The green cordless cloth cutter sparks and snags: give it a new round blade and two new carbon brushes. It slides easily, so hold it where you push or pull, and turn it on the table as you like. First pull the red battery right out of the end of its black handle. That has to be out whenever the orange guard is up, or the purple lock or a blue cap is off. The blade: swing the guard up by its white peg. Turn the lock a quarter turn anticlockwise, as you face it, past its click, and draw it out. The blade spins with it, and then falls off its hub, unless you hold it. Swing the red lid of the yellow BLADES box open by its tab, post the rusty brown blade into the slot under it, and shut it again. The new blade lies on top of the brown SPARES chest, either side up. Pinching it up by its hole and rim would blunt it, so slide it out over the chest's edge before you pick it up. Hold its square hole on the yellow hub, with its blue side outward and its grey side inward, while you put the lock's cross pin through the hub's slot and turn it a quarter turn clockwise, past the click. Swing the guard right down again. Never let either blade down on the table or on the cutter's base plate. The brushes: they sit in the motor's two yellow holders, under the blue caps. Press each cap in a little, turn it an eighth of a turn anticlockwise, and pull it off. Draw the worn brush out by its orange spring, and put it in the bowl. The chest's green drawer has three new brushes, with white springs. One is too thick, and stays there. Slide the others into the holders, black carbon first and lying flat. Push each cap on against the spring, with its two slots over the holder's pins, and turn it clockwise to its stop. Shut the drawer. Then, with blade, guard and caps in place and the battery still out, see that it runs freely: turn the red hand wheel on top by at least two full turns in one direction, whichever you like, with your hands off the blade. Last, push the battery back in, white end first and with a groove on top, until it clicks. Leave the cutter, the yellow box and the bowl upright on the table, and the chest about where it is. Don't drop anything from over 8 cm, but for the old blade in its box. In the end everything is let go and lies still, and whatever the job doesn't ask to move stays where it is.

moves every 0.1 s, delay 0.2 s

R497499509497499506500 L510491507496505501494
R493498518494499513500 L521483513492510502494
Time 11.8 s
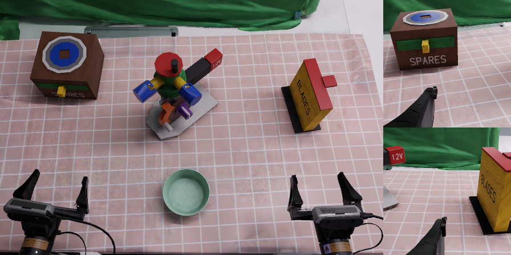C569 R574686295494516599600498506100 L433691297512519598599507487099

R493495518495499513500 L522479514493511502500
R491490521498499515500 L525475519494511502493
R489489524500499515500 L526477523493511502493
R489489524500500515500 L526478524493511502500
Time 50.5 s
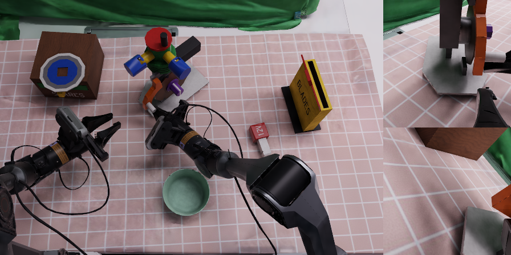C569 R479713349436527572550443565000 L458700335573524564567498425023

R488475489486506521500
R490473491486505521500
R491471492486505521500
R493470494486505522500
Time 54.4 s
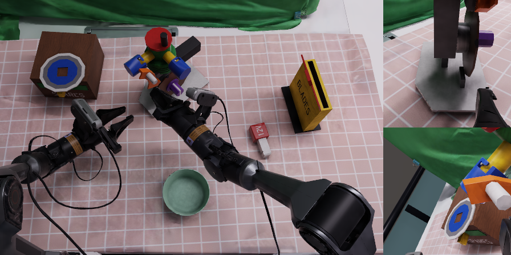C569 R485679343435510575552578536005 L467702341574523563565498424023

R519540507500493495511 L524510527
R518539508499493495505 L522510525
R520540508498492495511 L513507518
R519539508498492496511 L504504510
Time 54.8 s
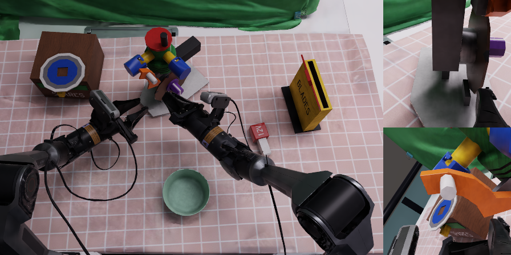C569 R492687345432510572553575540021 L475705348574523563566498424023

R518537507498492496506 L500502506
R511529501498494497500 L500502504
R507524501498494498511 L500502504
R504522503498495498511 L499502504
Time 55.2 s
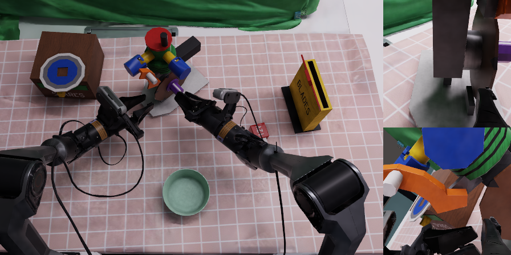C569 R500696350428513568553573543031 L478706351573523564566498425023

R503521505498495498505 L499502503
R502518505498496499500 L499501502
R501515504498496500500
R500513503498497500500
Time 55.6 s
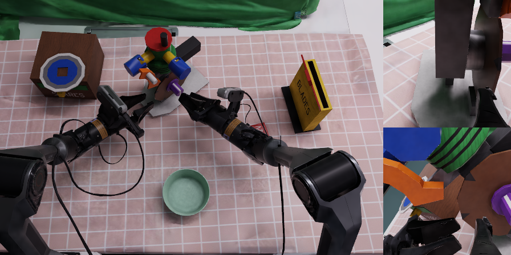C569 R502701352425515565553572545042 L478706351573524564566499425023

R500513503498497500500
R500513502499497499500
R501513502499497499500
R500511501498497500500
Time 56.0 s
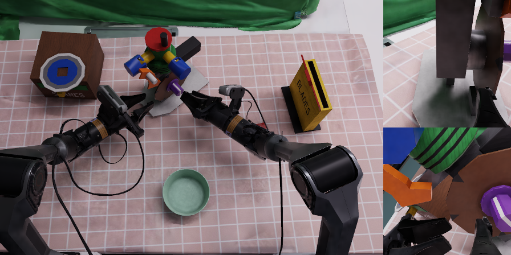C569 R503703355424515563553571546042 L478706352573524564566499425023

R499509499
R498507497
R497507496
R497507497
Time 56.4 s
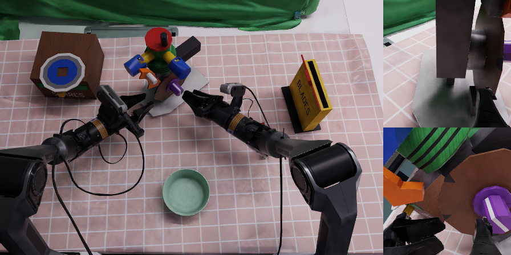C569 R504705356423516562552571547042 L478706352573524564566499425023

R498507497
R498506497
R498503498
R499502498
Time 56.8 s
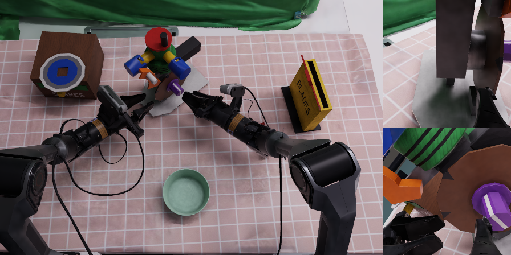C569 R504706356422516561552572547042 L478706352573524564566499425023

R499501498
R499501498
R499501499
hold
R492503503 L507502505
R486505507498500501500 L512504510
R483505509 L514505512
R488503508 L510504509
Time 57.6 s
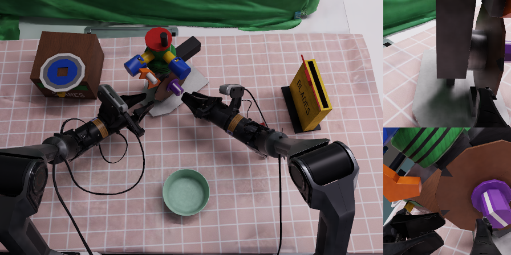C569 R503707355422516560551572547042 L479707352573524564566499425023

R492502509 L508502508
R493502510 L508502508
R493502510 L508501508
R493502509 L507502507
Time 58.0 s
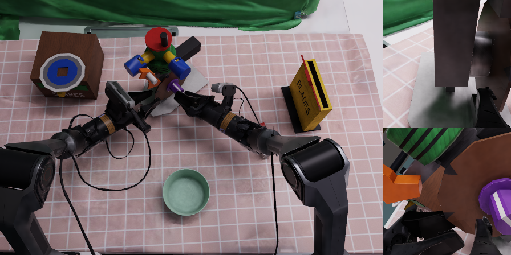C569 R498708357421516559550573547042 L482708355573524564566499425023

R493501508499501500500 L507501506
R493501508 L507502506
R494501508 L507501506
R496501506 L505500504
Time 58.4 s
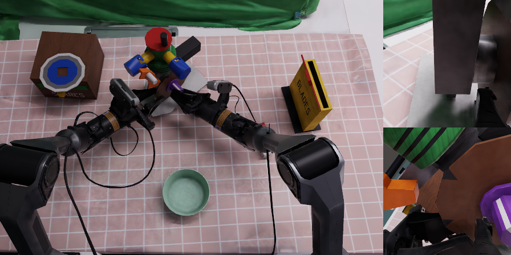C569 R496709359421516559549573547042 L484709357573524564566499425023

R498501505 L503500502
R500500504
R500500503
R500500503
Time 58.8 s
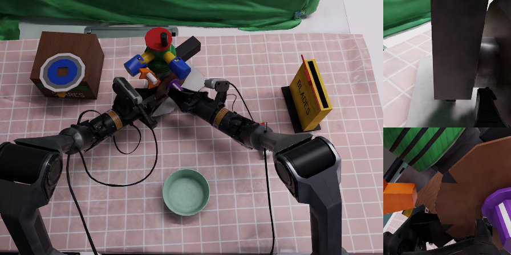C569 R494709360421516559549573547042 L486710358573524564566499425023

R500500503
R501500503500502500460
R501500502500501500460
R500499501500501500474
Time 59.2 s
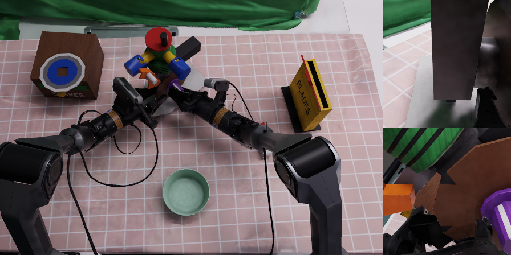C569 R494709361421516559550573546034 L486710359573524564566499425023

R500500500500500500477
R500500500500500500477
R500499500500500500477
L500499500500500500476
L500499500500500500476
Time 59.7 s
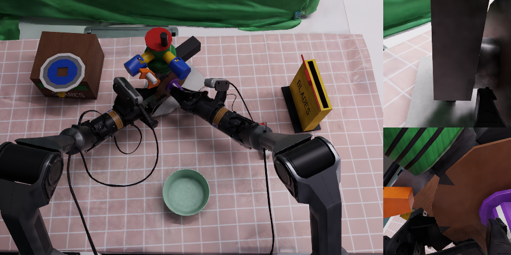C569 R494709361422516560550574545024 L486710359573524564566499425023

L500500500500500500490
L500500500
hold
hold
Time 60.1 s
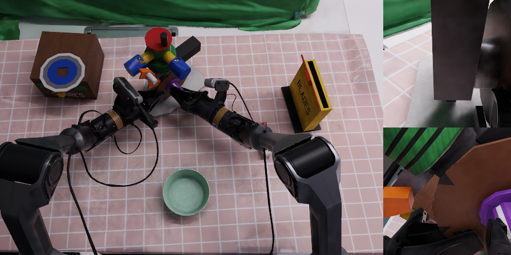C569 R494709361422516560550574545024 L486710359573524564566499425003

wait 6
R500500500506500494490
R501500500511501489490
R501500500515501484490
R501500500516501483490
R501500500516501483490
R501500500517501483490
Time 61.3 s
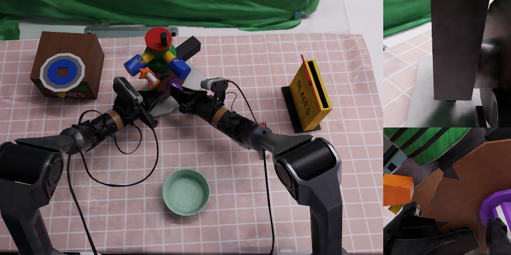C569 R495709361424519562558562553024 L486710359573524564566499425003

R501500500517502482490
R501500500517502482490
R501500500516501482490
R501500500516501483490
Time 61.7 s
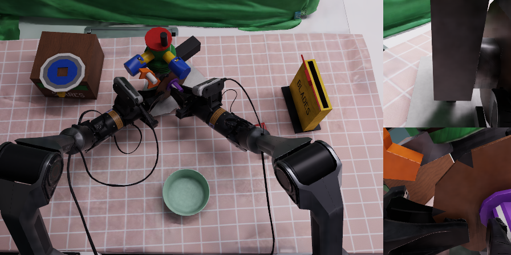C569 R495709361428523566569539562024 L486709359573524564566499425003

R501500500517501483490
R501500500517501483490
R501499500517502483490
R502499500516502483490
